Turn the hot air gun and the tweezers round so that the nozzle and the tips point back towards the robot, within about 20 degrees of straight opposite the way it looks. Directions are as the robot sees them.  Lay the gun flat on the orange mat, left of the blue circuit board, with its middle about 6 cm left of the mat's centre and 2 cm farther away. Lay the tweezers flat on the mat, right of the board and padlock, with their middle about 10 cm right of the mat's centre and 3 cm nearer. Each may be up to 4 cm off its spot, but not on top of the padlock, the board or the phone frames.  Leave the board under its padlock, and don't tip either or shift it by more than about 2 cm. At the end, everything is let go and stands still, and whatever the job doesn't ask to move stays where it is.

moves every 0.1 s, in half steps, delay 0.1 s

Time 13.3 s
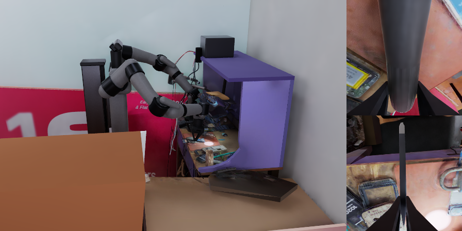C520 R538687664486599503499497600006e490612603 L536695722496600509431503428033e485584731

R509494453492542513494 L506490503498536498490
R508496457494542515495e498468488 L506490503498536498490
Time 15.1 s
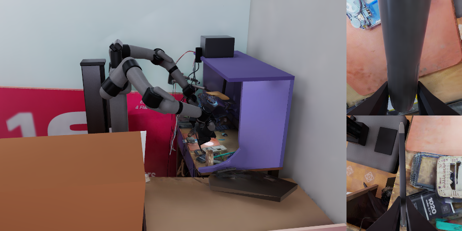C520 R542683645467587536592521533006e484599593 L544691718505600501407504536033e482578738

R502504500501540508495 L516498498502532500490
R502502502499540508495 L518496499504532499490
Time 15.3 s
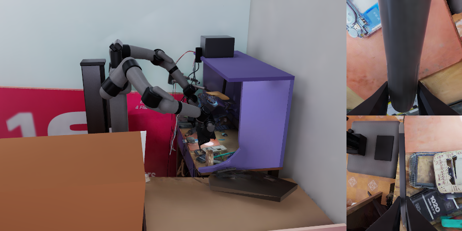C520 R542683645469586540594524523006e483599592 L545691718505600500410505544033e482578737

R499504506499540508495 L512500490502534498490
R498504512499540510494 L511502492504534499490e504514501
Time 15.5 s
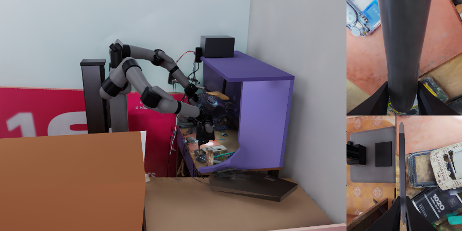C520 R542683646471585544596527510006e482598591 L547690718506600501416505554033e482579737

R498506514497540510494 L515502496504534499490e506516501
R500508516497540510494 L518500490502532498490
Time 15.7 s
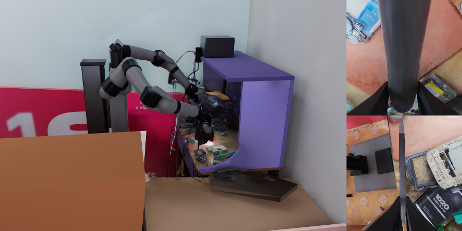C520 R542684647475584547594532492006e482598591 L548691716506600501426504567033e483580736

R499508518497538510494 L520500501507530495490
R501510520495538509494 L521500495505530493490
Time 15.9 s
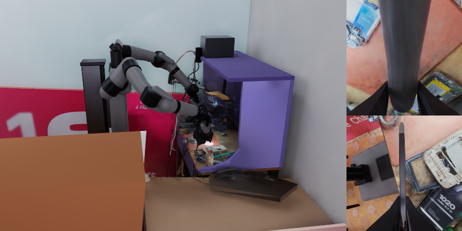C520 R542684648479585549591535478006e482598591 L550691719508600504433503574033e483581735

R502510525495538509494 L516502484505532493490
R503510533495538509494 L517504492507530491490
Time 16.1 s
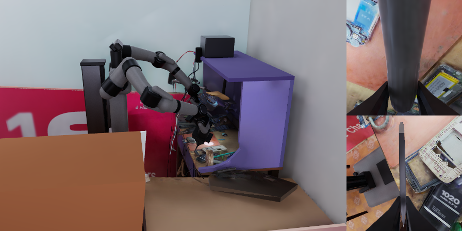C520 R541685649482585549587537468006e482599592 L551690717510599504440503580033e484582734

R503514533493538509494 L517504496507530491490
R501516535490538511494 L519504495506528489490e502510498
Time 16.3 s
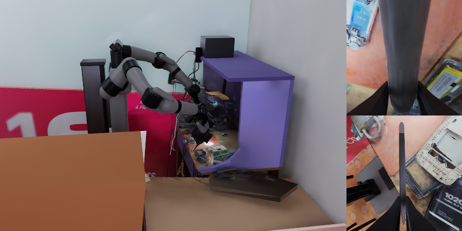C520 R542686652485586549581539456006e483600593 L552691717513599505448502586033e484582733

R501518535490536513494 L521504495506528489490e502510500
R503518537490534515494 L522506489502526488490
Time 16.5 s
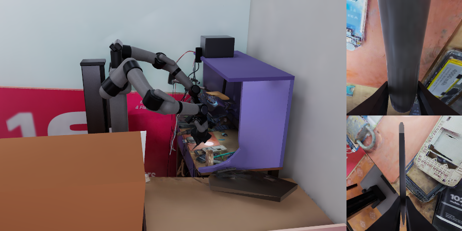C520 R541687657489587547571541442006e485604595 L555691716519598507460501592033e485583732

R506522531487536516494 L521508495504526488490
R509530524485538518494 L527510494503520490490
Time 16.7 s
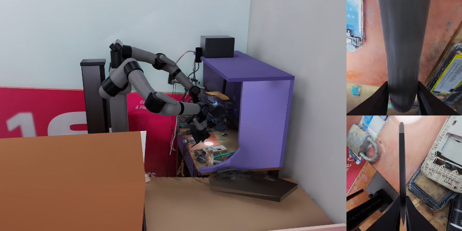C520 R541688660489588546564542436006e487607597 L556692717522597506466502594033e485584732

R506532525485538520494 L527514492501518492490
R506532529485538520494 L523514493499510494490
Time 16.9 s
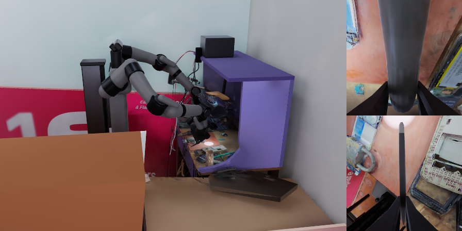C520 R542690663489590543553541426006e489611601 L559693717525597506473501596033e486586731

R506530529487536520494 L515514494
R506522515492522513494 L509508493
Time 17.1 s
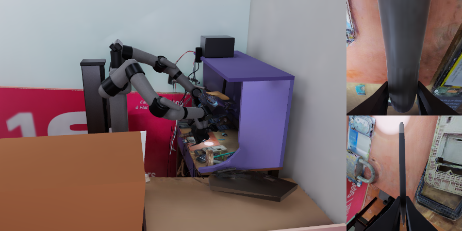C520 R542692667488591540541541418006e491615606 L560694717527596505475502597033e486588730

R507522507492516511494e519482535 L511504492498498500490
R509524505490516511494e524472540 L513502492
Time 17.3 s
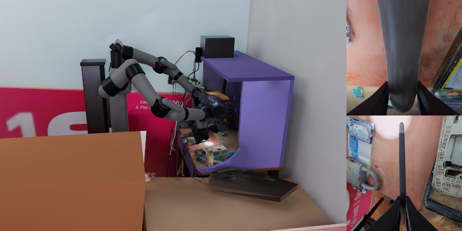C520 R541695669485591539532541415006e493615611 L561695717526596505475502597033e486589729

R513518506489514508494 L511502494
R523504509492512503494 L507504495
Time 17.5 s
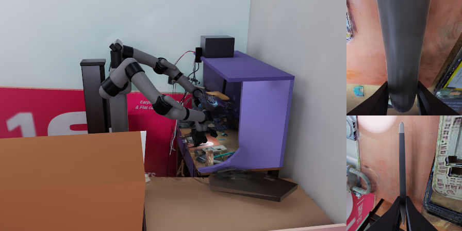C520 R541697671482591536527540413006e495614614 L562695717526596505475502597033e487590728

R516506500493510503494 L507502495
R509514493492506503494 L507502495
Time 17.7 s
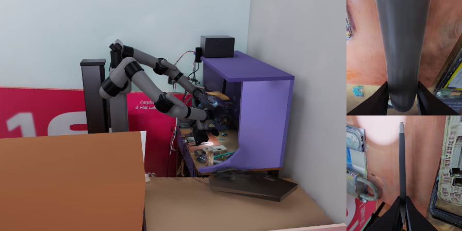C520 R542697672482592536526540412006e496613617 L562696717526596505475502597033e487591728

R512514490492504503494e513476532 L509502493
R511512492492504503494e515474539 L509504493
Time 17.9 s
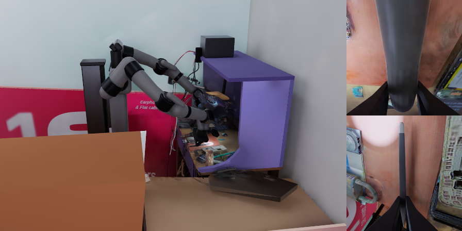C520 R541699672480592533524537410006e498611620 L563696717526596505475501597033e487591727

R519506497494504501494 L509504493
R518506501494504499494 L507504493
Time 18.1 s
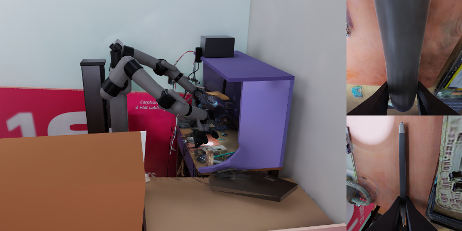C520 R542700672480593531524536410006e499610623 L563696717526596506475501597033e487592727

R511508496 L507502493
R507506491e505484521 L505500493
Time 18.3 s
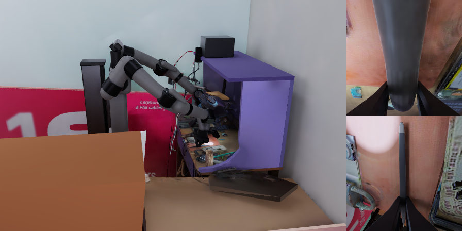C520 R543700674480593531524536410006e499609625 L563697717526596506475501597033e487592727

R509506483e506484517 L505500493
R512500488 L503500492
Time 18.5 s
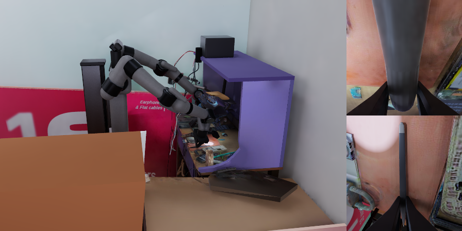C520 R542700673479593530525535410006e500608626 L563697717526596506475501597033e487593727

R510502489 L503500492
R510504489 L503500492
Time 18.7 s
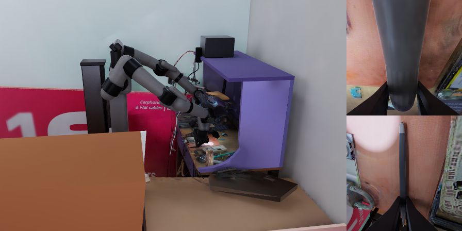C520 R542700673479593530525535410006e500607627 L563697717526596506475501597033e487593727

R510504489 L505498493
R510504487 L505498493
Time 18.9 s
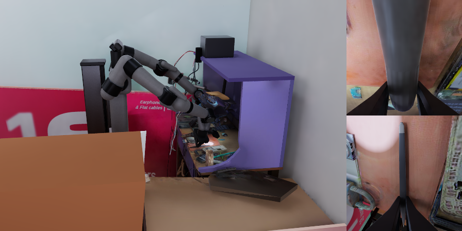C520 R542700673479593530525535410006e500607627 L563697717526596506475501597033e487593727

R510504487 L503500492
R510506487 L503500494
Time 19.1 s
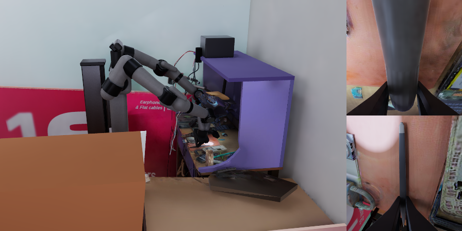C520 R542700673479593530525535410006e500607627 L563697717526596505475501597033e487593726

R508506487 L503500494
R508504487 L503500494
R508504489 L503500496
R510504487 L503500494
R510504489 L503500494
R508504487 L503500494
R508504487 L503500494
R510504487 L503500494
R510504489 L503500494
R508504487 L503500496
R508504489 L503498496
R508504487 L503498496
R510504489 L503498496
R510504489 L503500496
R508504487 L501500496
R508504489
R510504489498504500514 L500498498500498500518
R510504489498504500514 L500500498500498500518
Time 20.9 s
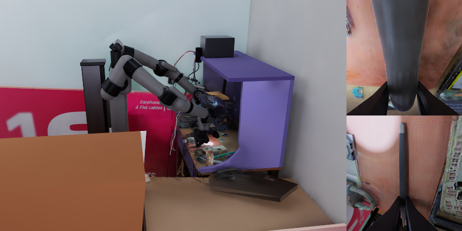C520 R542700673479593530524535410007e500607627 L564697717526596505475502597033e487593726

R510504489498504500512 L500500500500500500517
R509506483496506499500
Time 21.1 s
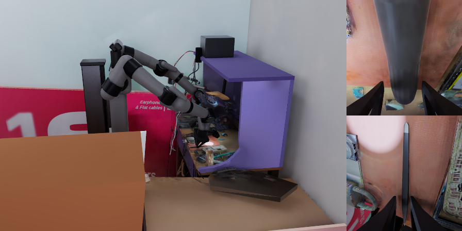C520 R542700674478593531525536410018e500607627 L564697716526596505475502597048e487593726

R509506483496506499500
R509506483496506499500
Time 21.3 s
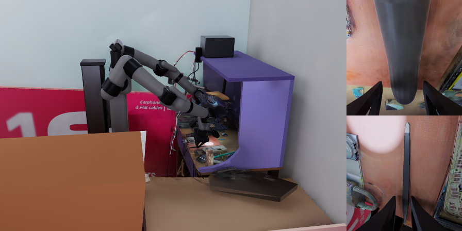C520 R542700674478593531525536410018e500607627 L564697716526596505475502597049e487593726

R509506483496506499500
R500486472498506498500 L479484493498500500500
R494466461499506496500 L459468488496500497500
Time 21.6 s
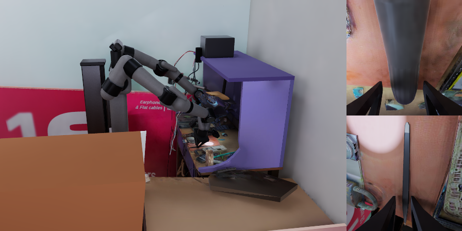C520 R542699674478592532523536410019e499606625 L562696714527596503475504597049e487590728

R489450450 L446454496498498498500
R493442450499502496500e486428456 L447450516
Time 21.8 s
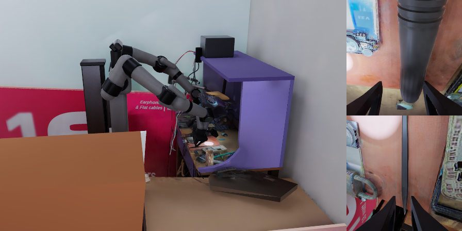C520 R539695670479593532523536410019e498602620 L556692710527596500476507597049e485584731

R488438448e483418463 L438444523504494501500
R490430446 L432440520506494503500e458426550
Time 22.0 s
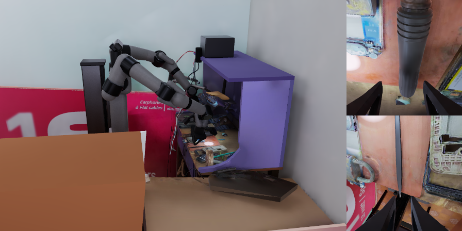C520 R536690664478593530524535409019e496595616 L550687710527596500475507597049e482576735

R493430452501502496536 L436444521508494501521e456436550
R489442452498500498536 L446448522506492499521
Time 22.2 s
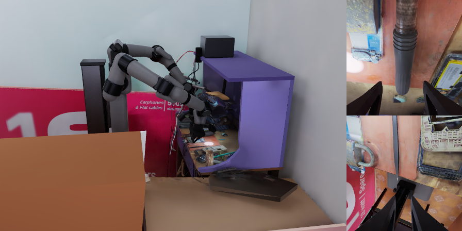C520 R536684661479593531524536410025e495590613 L544683711525597502474505596053e479571737

R487464464498500500540e483446491 L461464520504494501533
R492474475498500500540e487452504 L473476520504496501522
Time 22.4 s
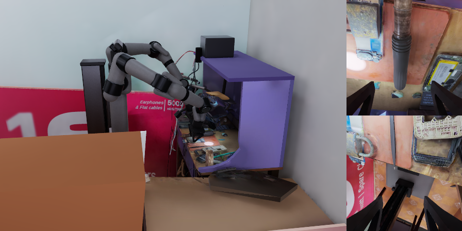C520 R533680657479593530525535410056e492585610 L539678711526597503473505596072e476566741

R510482487499502496529 L487492518504496501513
R520486501501504494512 L490500515e494500513
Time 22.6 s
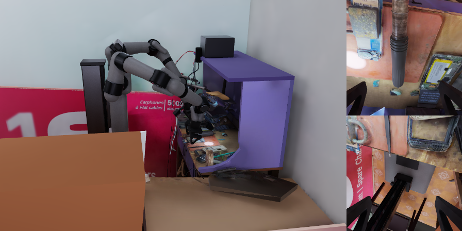C520 R531678654478593529525534410089e491581610 L537676712525597503472504596089e474564742

R512496500 L496502512e496504512
R510498498 L499502510
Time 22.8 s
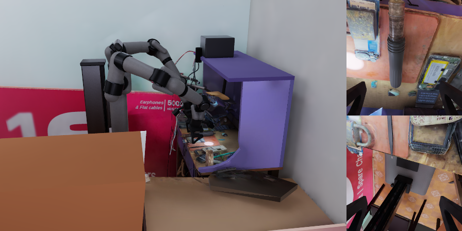C520 R532677655478593529525534410089e491581610 L537676713525597504471503596089e473563742

R513498496 L499502506
R512498498 L499502506
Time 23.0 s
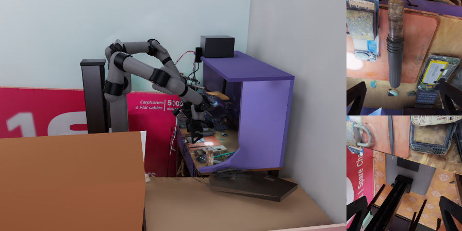C520 R532677655478593530525535410089e491581610 L537676713525597504471503596089e473564743

R511500496 L499502506
R511500496 L499502506
R511500496 L499502506
R511500496 L499500504
R511500496
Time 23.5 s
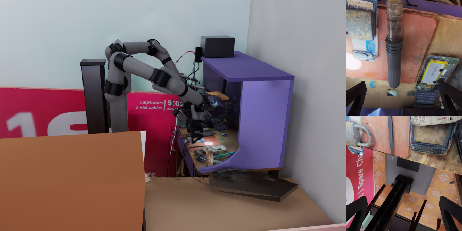C520 R532677655478593530525535410089e491581610 L537676713525597505471503596089e473564743

R512498498
R512500498
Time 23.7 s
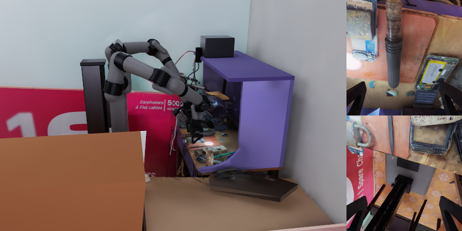C520 R532677655478593530525535410089e491581610 L537676713525597505471503596089e473564743

R507500497
R507500495
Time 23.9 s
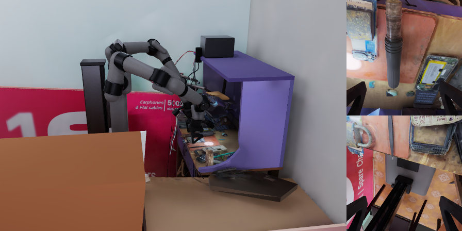C520 R532677655478593530525535410089e491581610 L537676714525597505471503596089e473564743

R509500495
R508500497
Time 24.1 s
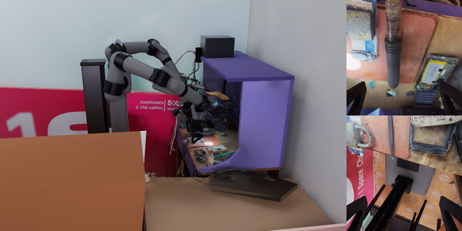C520 R532677655478593530525535410089e491581610 L536676714525597505471503596089e473564743

R507500497
R507500495
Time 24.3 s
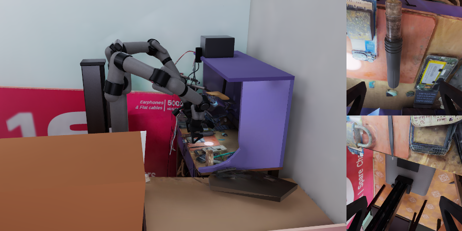C520 R532677655478593530525535410089e491581610 L536676714525597505471503596089e473564743

R508500497
R508500497
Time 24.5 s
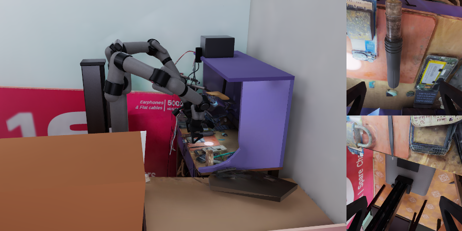C520 R532677655478593530525535410089e491581610 L537676714525597505471503596089e473564743

R507500495
R507500495
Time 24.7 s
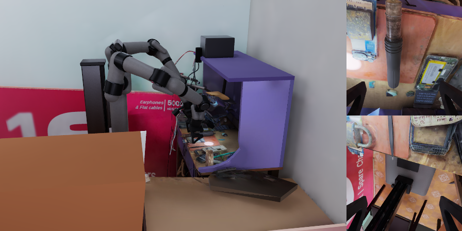C520 R532677655478593530525535410089e491581610 L537676714525597505471503596089e473564743

R507500497
R508500497
R508500497
R507500497
R507500495
R509500495
R508500497
R507500495
R507500495
R507500497
R507500497
R508500497
done
